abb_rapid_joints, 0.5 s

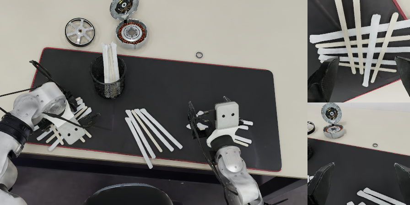R joints 8 -38 -6 -37 46 32 -14, 319 -204 129, 98 8 -19, 8 -100 0, 82. L joints -71 46 -69 30 22 -27 -74, 344 157 39, 11 7 -99, -57 82 -1, 72. Camera 0 1 861, 41 -9 -91, -10 -99 6
T_ROB_R: MoveAbsJ [8.3,-38.3,-5.6,-37.1,45.7,32.0,-14.2], vmax, fine, tool0;
T_ROB_R: g_MoveTo 81.9;
T_ROB_L: MoveAbsJ [-71.5,45.7,-69.1,30.4,21.5,-26.7,-73.5], vmax, fine, tool0;
T_ROB_L: g_MoveTo 71.7;

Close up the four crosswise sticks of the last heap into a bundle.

T_ROB_R: g_MoveTo 82.4;
T_ROB_L: MoveAbsJ [-71.3,42.7,-70.8,36.7,24.0,-29.4,-70.1], vmax, fine, tool0;
T_ROB_L: g_MoveTo 71.0;
